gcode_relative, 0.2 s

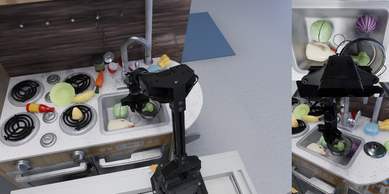R 296 74 43, -2 1 -100, 2 -100 -1, 9. Camera -181 122 711, 61 -11 -79, -18 -98 0

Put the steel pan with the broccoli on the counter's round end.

G91 G1 X0.2 Y0.2 Z-0.4 A0.0 B0.0 C0.0 S0.0
